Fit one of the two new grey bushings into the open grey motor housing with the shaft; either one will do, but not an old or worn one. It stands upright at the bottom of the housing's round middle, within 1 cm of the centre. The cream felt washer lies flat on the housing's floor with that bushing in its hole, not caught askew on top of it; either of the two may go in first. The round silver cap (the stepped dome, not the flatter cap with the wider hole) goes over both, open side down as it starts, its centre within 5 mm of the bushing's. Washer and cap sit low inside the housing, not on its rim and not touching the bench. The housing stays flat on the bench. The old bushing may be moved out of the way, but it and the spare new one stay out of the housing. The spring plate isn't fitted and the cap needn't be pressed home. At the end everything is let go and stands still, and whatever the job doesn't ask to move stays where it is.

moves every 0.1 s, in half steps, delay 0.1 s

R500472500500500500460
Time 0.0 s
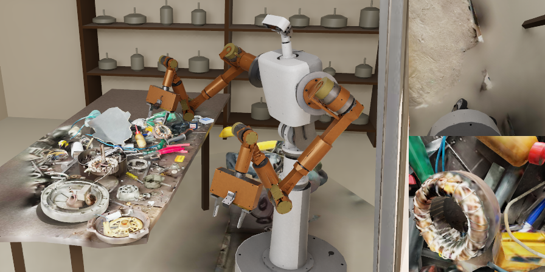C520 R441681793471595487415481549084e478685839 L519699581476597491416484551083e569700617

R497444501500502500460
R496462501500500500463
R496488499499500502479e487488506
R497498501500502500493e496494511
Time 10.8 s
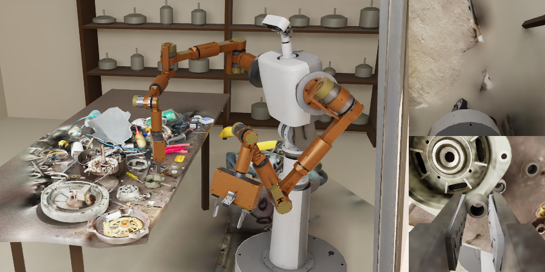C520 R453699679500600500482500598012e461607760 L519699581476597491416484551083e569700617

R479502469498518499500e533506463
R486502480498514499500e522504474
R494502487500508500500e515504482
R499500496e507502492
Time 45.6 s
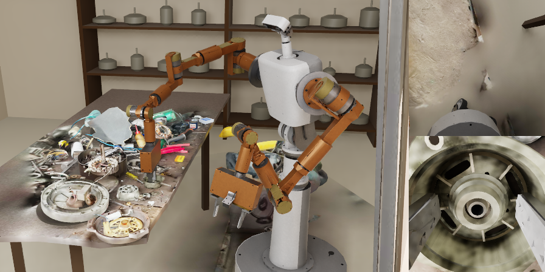C520 R448707673501600500514500599044e469615752 L519699581476597491416484551084e569700617

R500500500500500500495
R500502500500500500495
hold
hold
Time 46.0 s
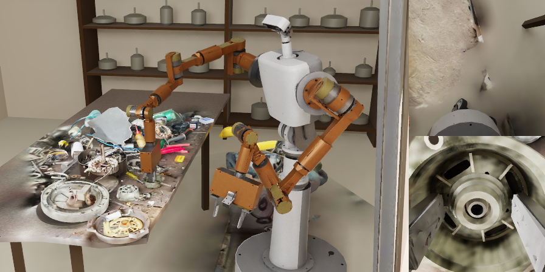C520 R448707673501600500514500599039e469615752 L519699581476597491416484551084e569700617

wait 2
R501500498
R501502496
R501502496
R501502496
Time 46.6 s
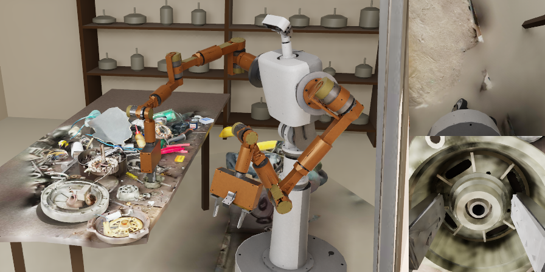C520 R448707672500600500514500599039e469616751 L519699581476597491416484551084e569700617

hold
hold
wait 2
R499492502
R501482504
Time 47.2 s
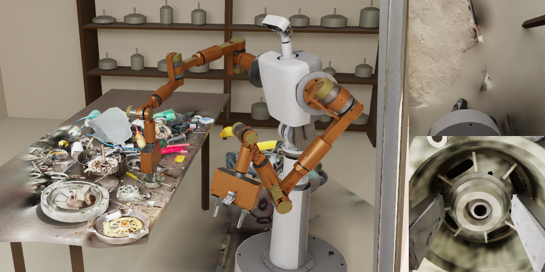C520 R448707672500600500514500599039e470615751 L519699581476597491416484551084e569700617

R499458504
R497434501
R498418499500500500521
R499408497500500500521
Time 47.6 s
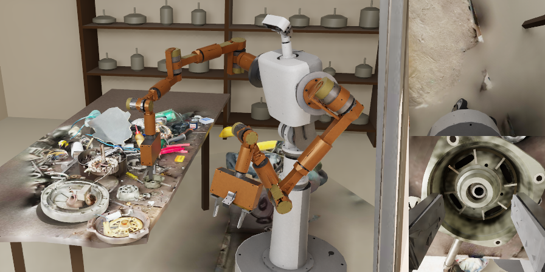C520 R448697672500600500513500599047e468610753 L519699581476597491416484551084e569700617

R501448498500500500505
R500488500
hold
hold
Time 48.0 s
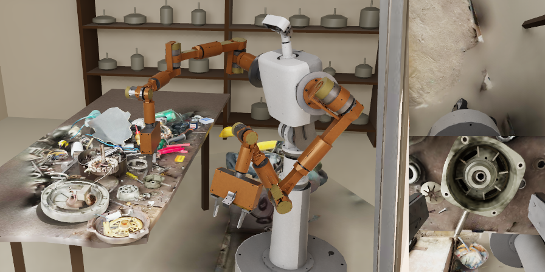C520 R449688672501600500513500599060e467604753 L519699581476597491416484551084e569700617

hold
hold
hold
hold
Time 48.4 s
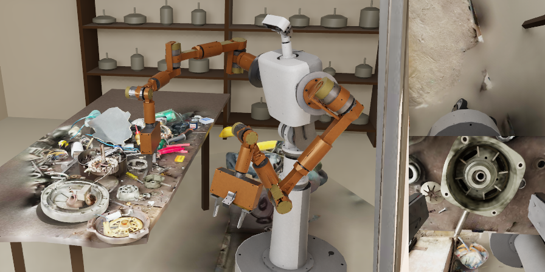C520 R449688672501600500513500599060e467604753 L519699581476597491416484551084e569700617

hold
hold
hold
hold
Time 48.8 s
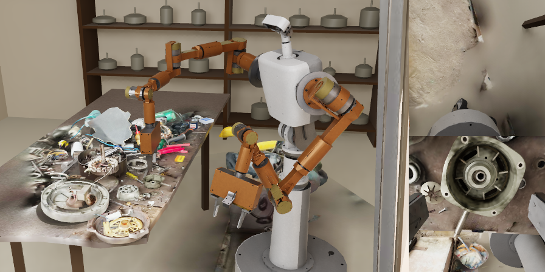C520 R449688672501600500513500599060e467604753 L519699581476597491416484551084e569700617

hold
hold
hold
hold
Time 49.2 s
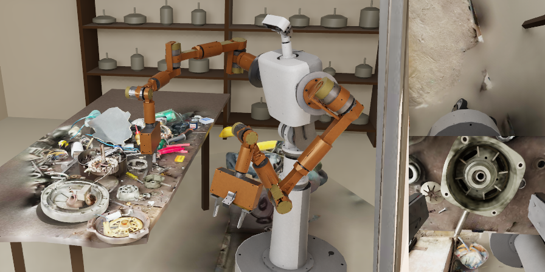C520 R449688672501600500513500599060e467604753 L519699581476597491416484551084e569700617

done
